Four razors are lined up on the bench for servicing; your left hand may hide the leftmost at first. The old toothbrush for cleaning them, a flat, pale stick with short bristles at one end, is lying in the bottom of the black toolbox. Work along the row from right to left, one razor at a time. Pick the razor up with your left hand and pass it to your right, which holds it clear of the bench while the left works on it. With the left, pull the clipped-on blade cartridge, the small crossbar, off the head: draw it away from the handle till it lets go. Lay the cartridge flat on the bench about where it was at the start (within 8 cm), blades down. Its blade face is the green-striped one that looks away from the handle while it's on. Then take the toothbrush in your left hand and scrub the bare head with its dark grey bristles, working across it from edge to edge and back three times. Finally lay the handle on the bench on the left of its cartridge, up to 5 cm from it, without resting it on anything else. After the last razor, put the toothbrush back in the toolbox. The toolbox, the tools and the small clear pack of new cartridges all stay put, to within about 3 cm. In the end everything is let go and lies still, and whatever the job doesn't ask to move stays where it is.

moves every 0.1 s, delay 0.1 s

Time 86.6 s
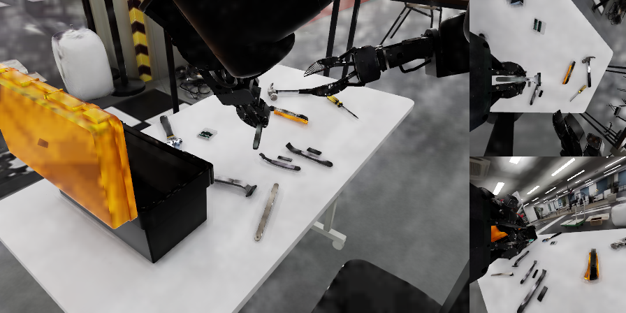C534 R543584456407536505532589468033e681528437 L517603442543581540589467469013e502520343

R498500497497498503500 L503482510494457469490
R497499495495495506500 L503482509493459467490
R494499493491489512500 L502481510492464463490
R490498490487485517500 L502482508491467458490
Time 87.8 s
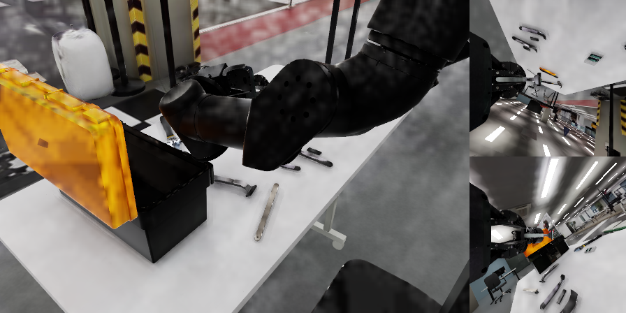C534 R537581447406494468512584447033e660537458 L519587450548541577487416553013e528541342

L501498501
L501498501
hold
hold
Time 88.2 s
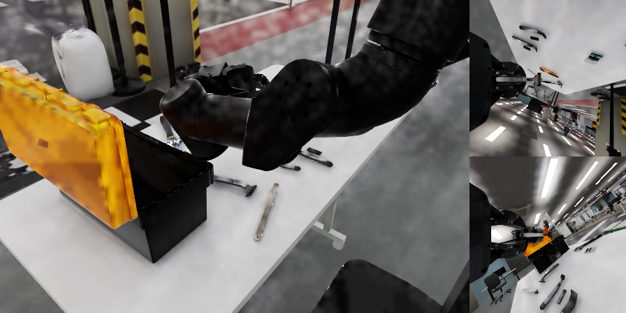C534 R537581447406494468512584447033e660537458 L519586450549541577488416552013e528541342

hold
R494500498500499501500
R488500496
R480498493
R474499491
R480498493
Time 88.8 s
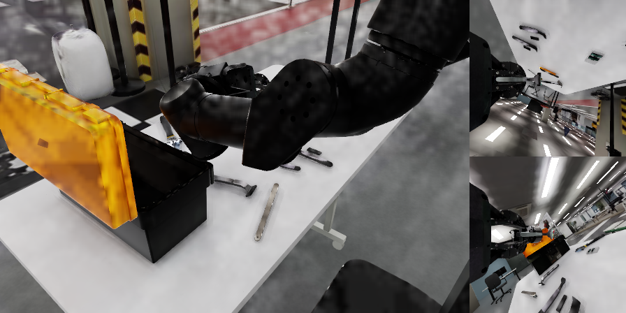C534 R531581445406493467512584447033e656539458 L520586450549541577488416552013e528541342

R489498496
R496500499501499500466
R498500499501499500466
R500500500500500500477
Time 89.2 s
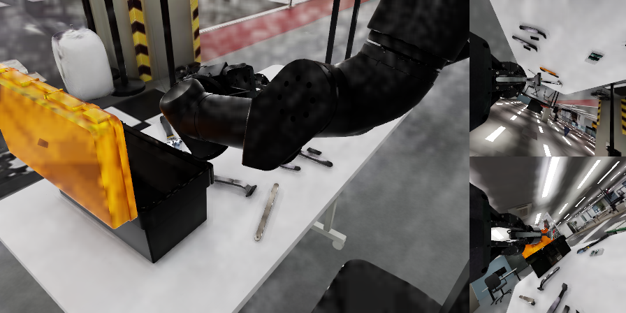C534 R527580444406493467512584447018e653541457 L519586450549541577488416552013e528541342

R500500500500500500487
R500500500500500500487
R500500500500500500487
R500501500
hold
L500500500500500500540
L500500500500500500540
L497498495500500500540
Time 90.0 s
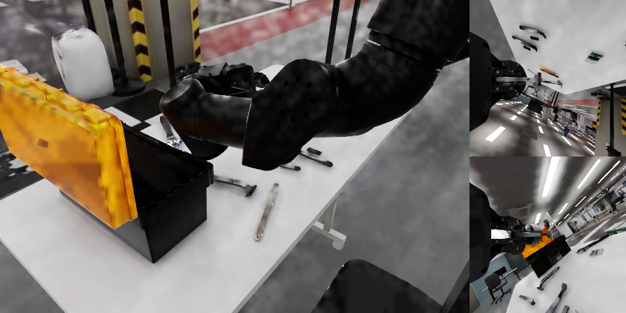C534 R527581444406493466512584447014e653541457 L519586450549541577488416552028e528541341

L493495491500500500522
R497499502499504498490 L488497493497493505510
R495499505498508496490 L484498498495487511500e524508470
R491498507497516492490 L487503512493479517500e545513475
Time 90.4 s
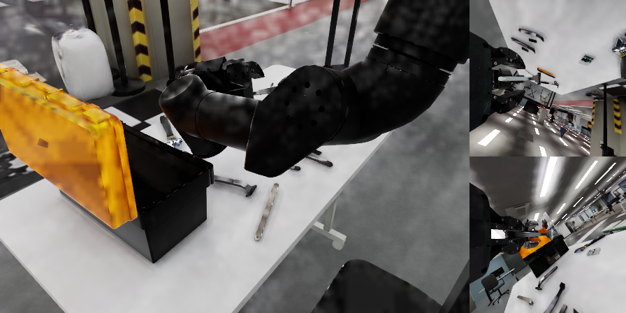C534 R525581445405495470512584446014e654541454 L515585448541546579489417554059e532542338

R488498512496522488490 L488509524490474521500
R492494506495518491490 L499508529494480515500
R495494505496512495490 L501509528497487509500
R498497504498506498490 L501511520499494504500e498500505
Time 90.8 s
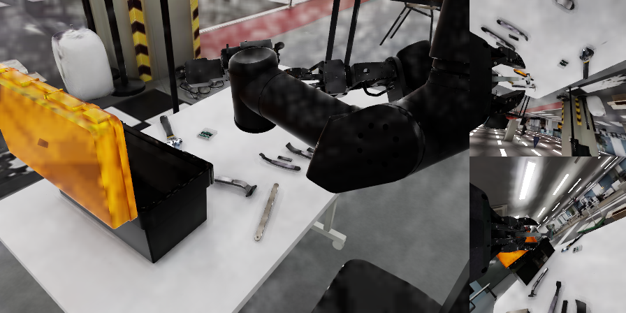C534 R521581449400508495510579440014e661541441 L510590457503561579492421561059e549547335

R500498501 L504507514e484497498
L499507504
L501502502
hold
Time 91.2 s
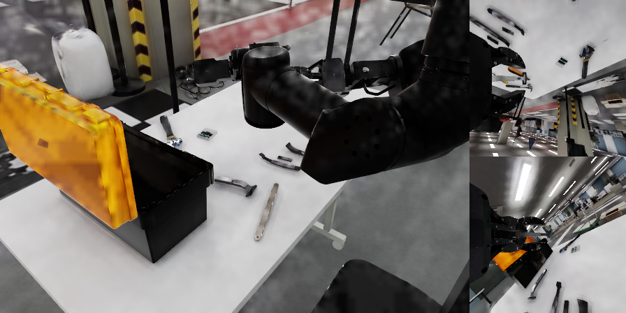C534 R521581449400509498509578439014e661541438 L511592462499561579491421561059e547547337

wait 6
L500503502
L501505505499500500500
L501508509
L502509512499501501500e485497505
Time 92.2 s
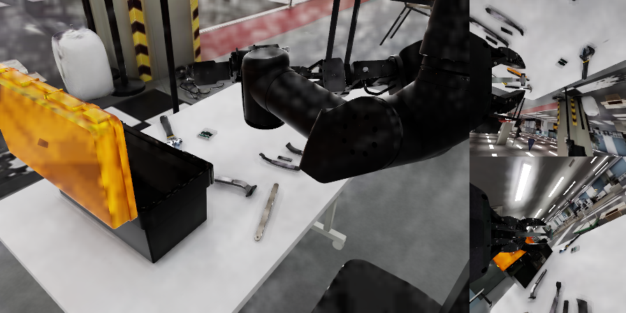C534 R521581449400509498508578439014e662541438 L510594463499562579491422561059e546547337

L501507509e482496501
L501504505
L501501504500501500460
L500500502500500500460
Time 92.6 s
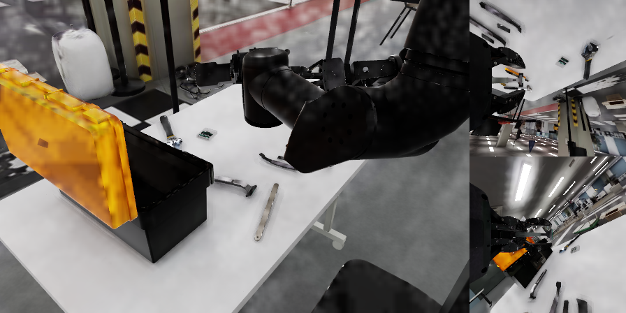C534 R521581449400509498508578439014e662541438 L511596466499563578492422562055e542546339

L500499502501500500460
L501500500500500500463e494498497
L501500500500500500463e494498497
L501500500500501500463
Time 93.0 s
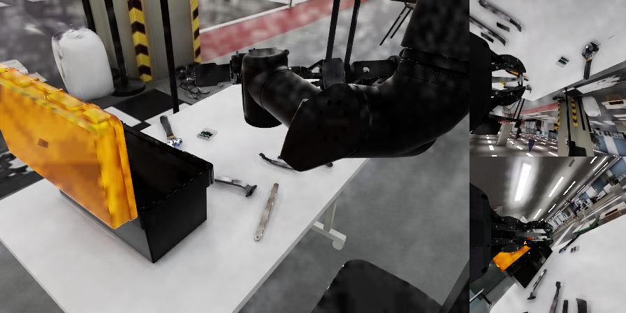C534 R521581449400509498508579439014e662541438 L511596467499562578492422562038e541546339

L499501501
L498501502
L493504505
L489508508
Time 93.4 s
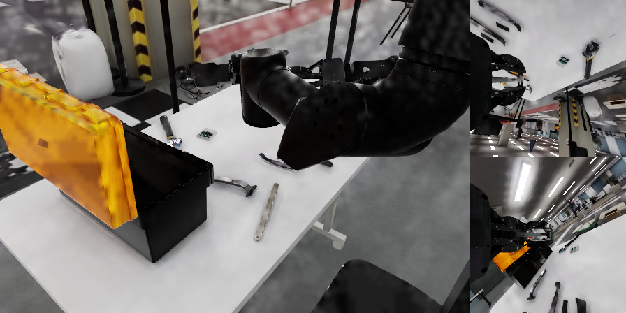C534 R521581450400509498508579439014e662541438 L511597467500562579492422562038e540546339

L487507507
L492504507e484495504
L496502505e487496501
L497502500
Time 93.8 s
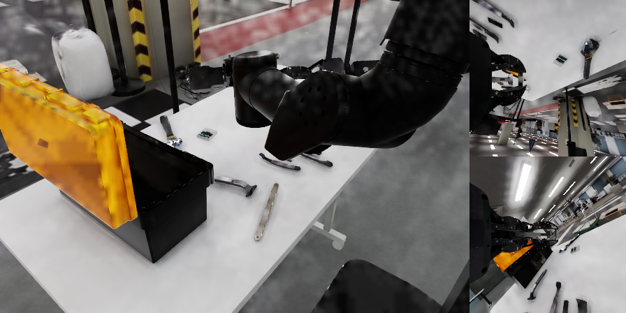C534 R521581449400509498508579439014e662541438 L507599470500562579492422562038e537545342

L499501500
L498500499
L498500499
hold
hold
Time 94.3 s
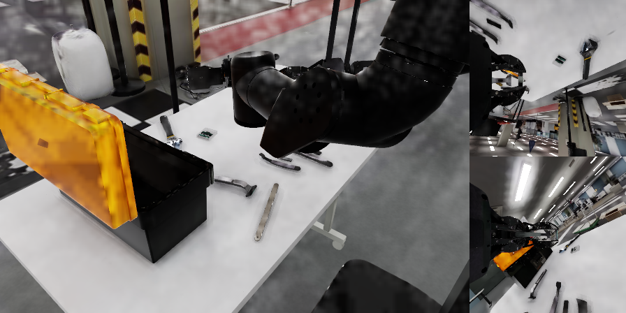C534 R521581449400509498508579439014e662541438 L507600470500562578492422562038e535544342

hold
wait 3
R508499506 L495500499500500501490
R517497511 L490500497500501501490
R523498516 L489504489498509506490
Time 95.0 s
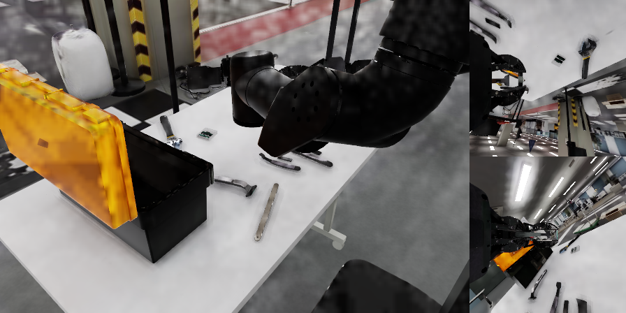C534 R522580450400509498508578438013e663540438 L506599470500562579493422562038e534543342

R523498515 L490508482497517511490
R514499510 L499513476496525517490
R505500503 L510516473495532521490
L515517471494534522490
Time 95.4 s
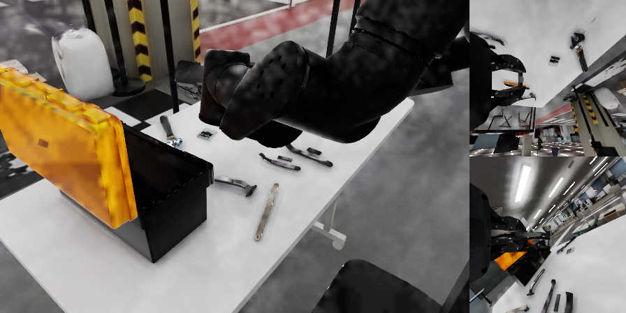C534 R529580455400509498508579439013e668538441 L505603462510566575526426562038e523538339

L514516471494534522490
L517515472495534521490
L517515472495534521490
L517516471495535522490
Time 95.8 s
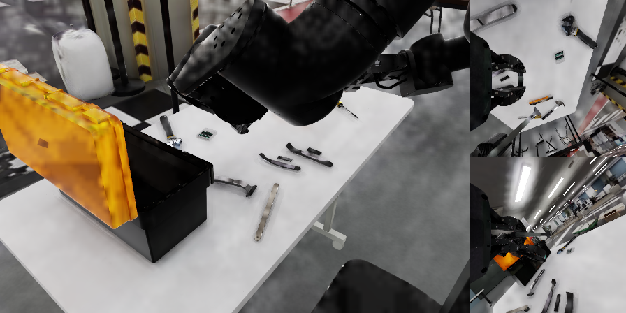C534 R529580455400509498508578439013e668538441 L511610450522576561574446541038e512530338

L517515472495535522490
L518515472495535521490e490490502
L519515471495535521490e492492503
L518516472495532520490
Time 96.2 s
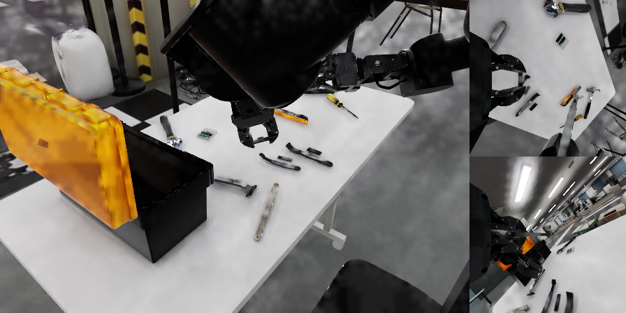C534 R529579455400509498508578439013e668538441 L518616438522587543597477498038e506525339

L517517473495531519490
L513522480496522514490
L509527487498514508490
L505525494499506503490
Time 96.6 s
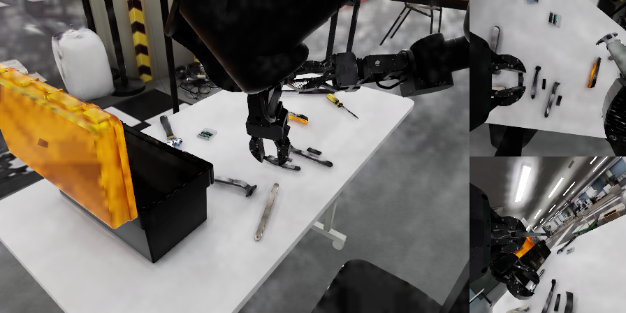C534 R529579455400509498508578439013e668538441 L523624430514594532593499463038e504523341

L501521497
L500513500
L501508499
L500504500500500500517
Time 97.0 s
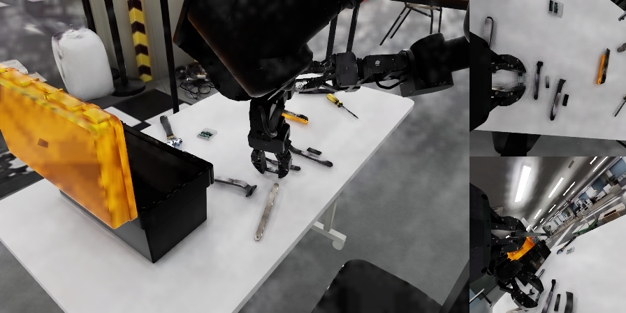C534 R529579455400509498508578439013e668538441 L524631429513594531592500460038e505524343

L501502500500500500517
L501502500500500500514
L501501500500500500506
hold
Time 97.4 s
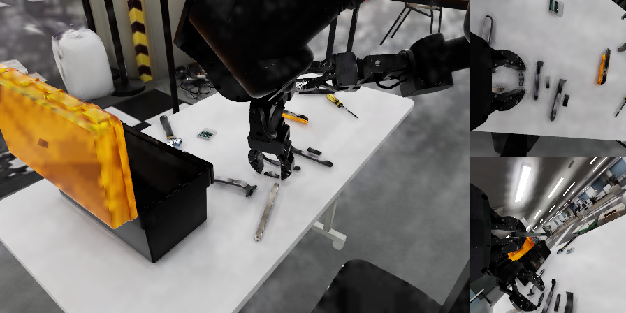C534 R529579455400509498508579439013e668538441 L524632429514594531592500460052e505525343

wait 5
L499493499
L498487498
L495477487500500501477
L492472476500499501477
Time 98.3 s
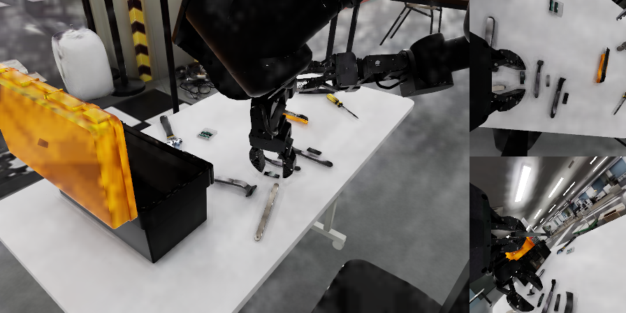C534 R529579455400509498508579439013e668538441 L524629427514594530592499460050e504523340

L490480456499497501483
L488488443499496501494
L490494434497495500500
L491495436498496500500
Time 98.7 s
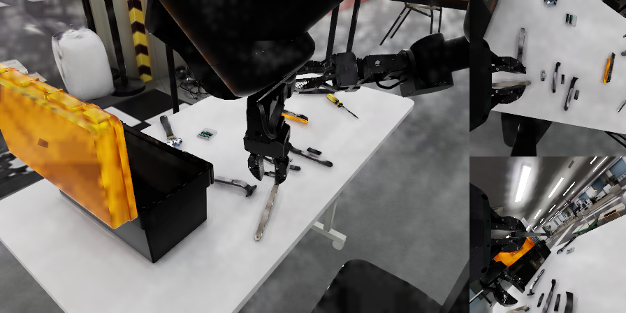C534 R529579455400509498508579439013e668538441 L519622407511595529593500464031e502516324

L494496454499497500500e507482461
L497498468e507489474
L501498488
L499499496
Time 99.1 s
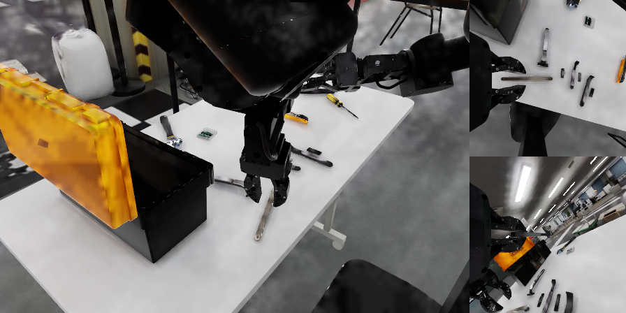C534 R529579455400509498508579439013e668538441 L517621390509596527595500467031e503509310

L500498501
hold
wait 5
L500505502500499500495
L500511504500499500495
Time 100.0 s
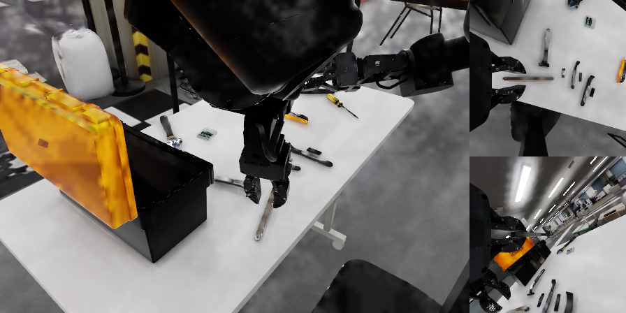C534 R529579455400509498508579439013e668538441 L517621390510596528595500468030e504509309

L501520506
L501526507
L503522504
L502516502
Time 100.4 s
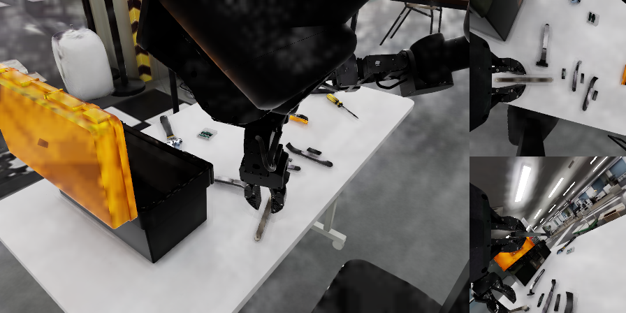C534 R529579455400509498508579439013e668538441 L517628393509595528595500468027e505513313

L501510501
L502506500
L501504500499500500473
L501503500499500500473
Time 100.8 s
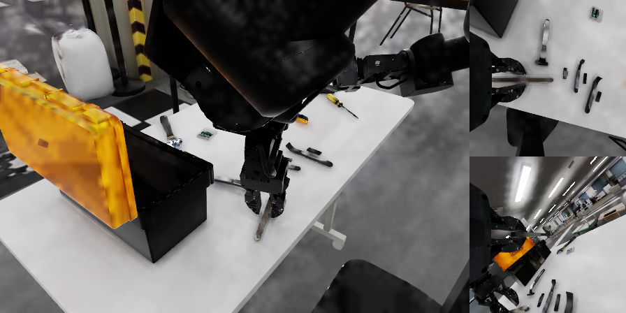C534 R529579455400509498508579439013e668538441 L517631394509596528595500469022e505515314

L501502499499500500483
L500501499500500500489
L500501499500500500489
L500501498500500500489
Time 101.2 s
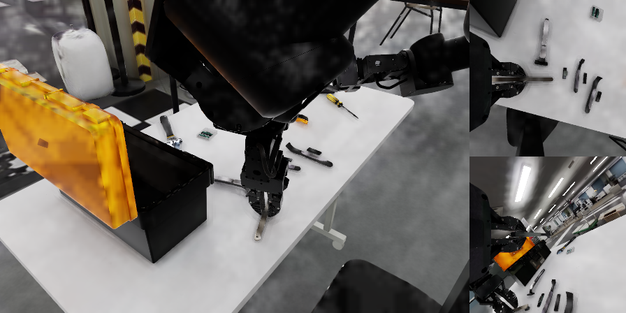C534 R529579455400509498508579439013e668538441 L517631394509596528595500468012e505516315

L500501498
L500501498
L500501498
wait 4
R501503500506499498490 L500497499
R502505500512497497490 L500493499
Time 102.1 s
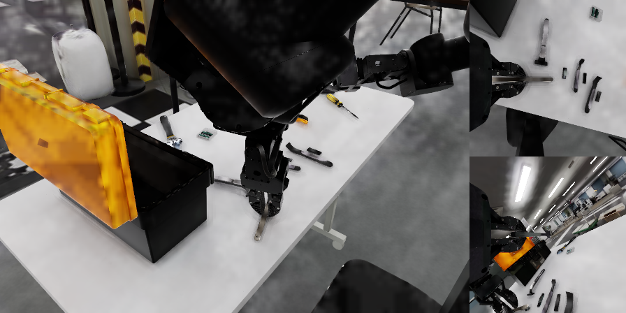C534 R529580455400510498509580440013e668537441 L517631394509596528595500468012e505515314

R503510499525495493490 L500481501
R503515499536493490490 L500470506
R503515496540492490490 L495462516504500500490
R503517496542491489490 L493459522506499499490
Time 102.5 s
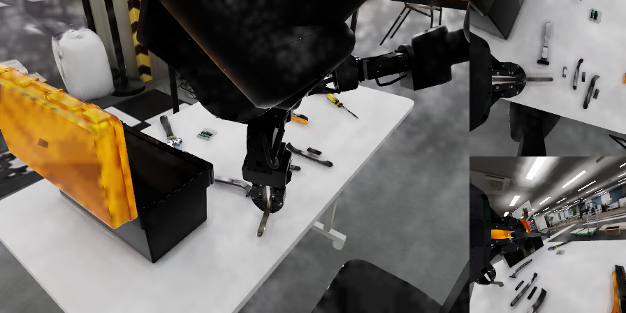C534 R531585455403522496523595480013e670536444 L518624392510596527595499469012e504512312

R503517494542491488490 L489459530508499497490
R503515495543491489490 L486460536510499495490
R502514495543491490490 L483460542512499495490
R502516495542491489490 L483461542513499496490
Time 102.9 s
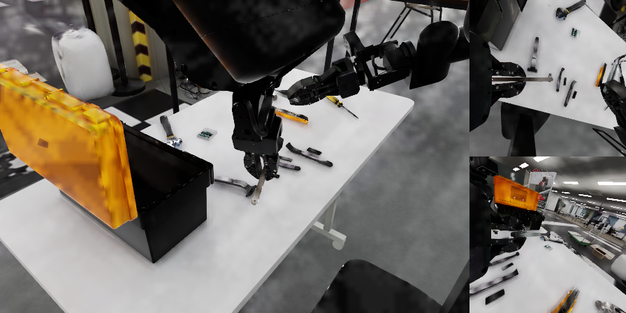C534 R533593454408540505537581545014e671535446 L515610403515592537595496470012e502507311

R502516494542491489490 L483462542513499496490
R502516495542491489490 L483463540512498495490
R503518495542491488490 L487472538510498496490e500506507
R503519495543491488490 L491481535508499497490e501511511
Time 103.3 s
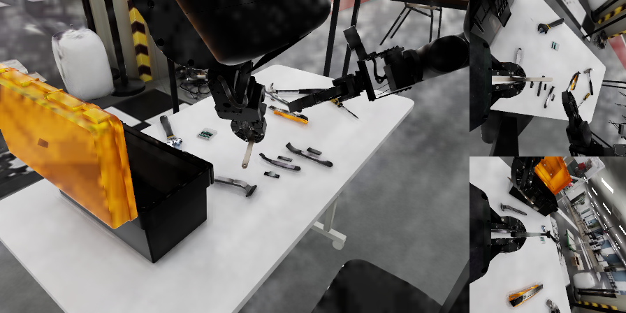C534 R534600454414546522539529588014e668536448 L509596417521583551596494471012e500505312

R502518494541491489490 L501495530505500498490
R501518493538491489490 L503505527503500500490
R500512495527494493490 L507509523
R499508496516496496490e492505494 L507510519
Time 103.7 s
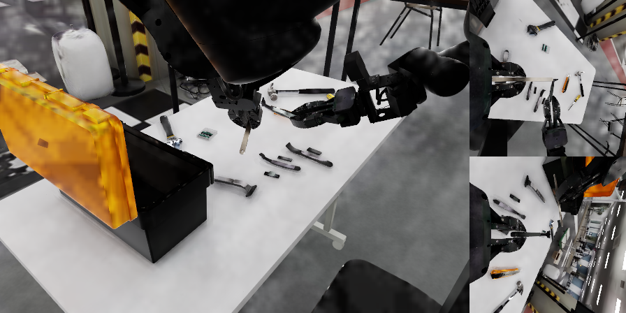C534 R536607453418542539527469591014e663539449 L509596428522580556596493471012e500510317

R499504498507498498490e497503494 L505507514
R500502499 L503503510
L501500506
L500498504
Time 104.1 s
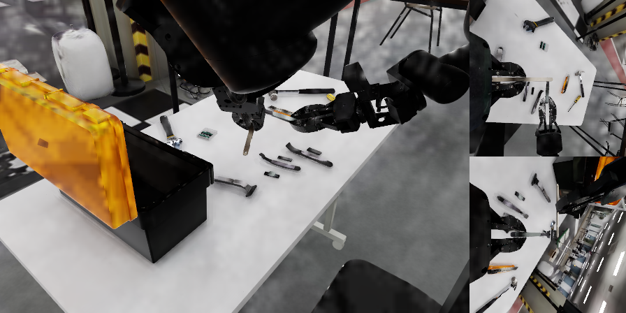C534 R536608452418540540524460588014e661540447 L511600432522580556596493471012e501514321

L500497503
L500496504
L500496504
L500496504
L500497504
L500497503
L500498502
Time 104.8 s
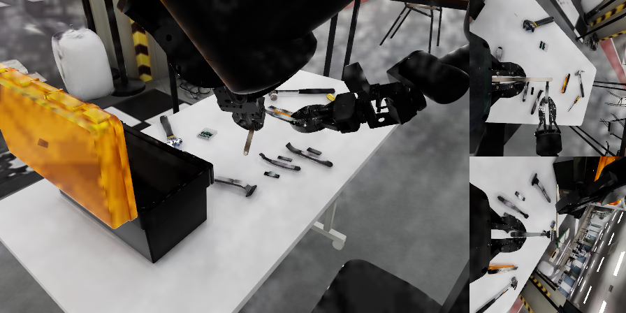C534 R536608452418540541524460588014e661540447 L511600432522580556596493471012e501514321

hold
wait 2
L501501501500500500508
L501503502
L502507503
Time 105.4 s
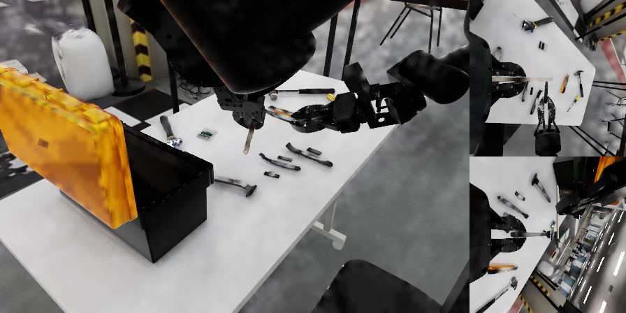C534 R536608452418540541524460588014e661540447 L511599433522580556596493471012e501514322

L502511502
L503510501
L502507499
L502502504498500500500
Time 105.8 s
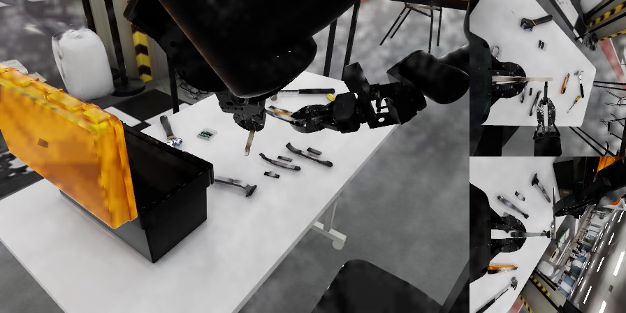C534 R536608452418540541524460588014e661540447 L511602435522580556596494471012e501516324

L504499508
L504496511498500501500
L502496510
L501498502
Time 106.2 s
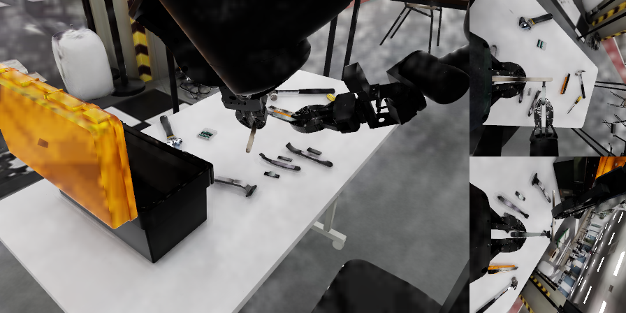C534 R536608452418540541524460588014e661540447 L513601438522581554596494471012e501516327

L498503493499500500500
L495509482
L495512477498500500500
L497512478497500500500
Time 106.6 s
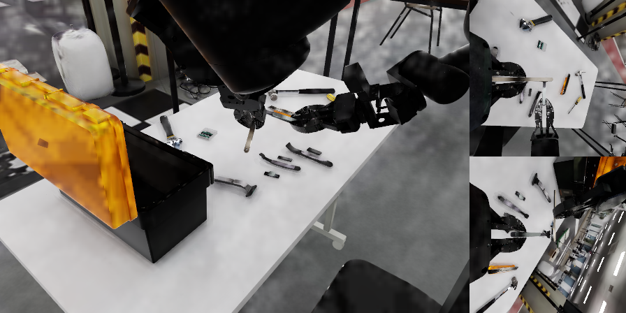C534 R536609452418540541524460588014e661540447 L511602435521582554596494472012e501516326

L499508484497501500500
L502503496
L503499505
L506494514498500500500
